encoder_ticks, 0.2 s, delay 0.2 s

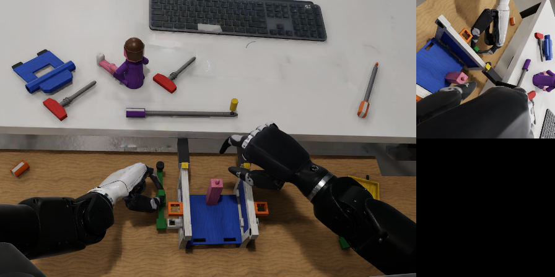R joints -30 -20 45 1 -44 8 1, 430 57 58, 18 68 -71, 58 51 64, 28, tips -22 91 167, -23 139 175, -27 102 120, -46 104 116, -64 103 111. L joints -50 42 -99 14 -37 1 32, 425 160 -70, 4 -73 -68, 100 9 -3, 13, tips -5 96 163, -4 133 173, 7 99 121, 26 105 118, 44 109 116. Camera 8 192 713, 57 -13 -81, -2 -99 14
1711,1822,2562,2056,1550,2136,2062,28,-22,91,167,-23,139,175,-27,102,120,-46,104,116,-64,103,111,1481,2525,919,2213,1630,2060,2407,13,-5,96,163,-4,133,173,7,99,121,26,105,118,44,109,116

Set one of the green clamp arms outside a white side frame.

1714,1821,2556,2059,1554,2123,2059,34,-22,91,167,-23,139,175,-27,102,120,-46,104,116,-64,103,111,1479,2521,917,2217,1632,2053,2400,0,-5,96,163,-4,133,173,7,99,122,26,105,118,44,109,116
